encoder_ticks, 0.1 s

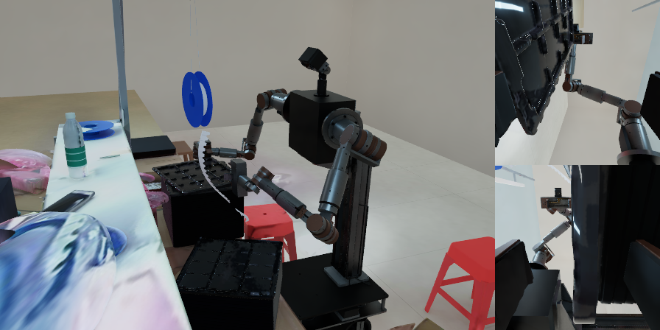R joints -94 64 125 -82 118 112 5, 383 -377 1017, 2 100 1, 0 1 -100, 56. L joints -118 -59 145 -114 -88 26 -45, 396 31 1087, -3 -99 -13, 0 -13 99, 72. Camera 950 1734 1774, -32 -88 -34, -94 35 0
974,2777,3476,1111,3386,3322,2105,56,701,1379,3694,747,1046,2348,1536,72

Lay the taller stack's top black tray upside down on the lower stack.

975,2779,3475,1108,3385,3320,2105,16,701,1379,3694,747,1046,2348,1536,72
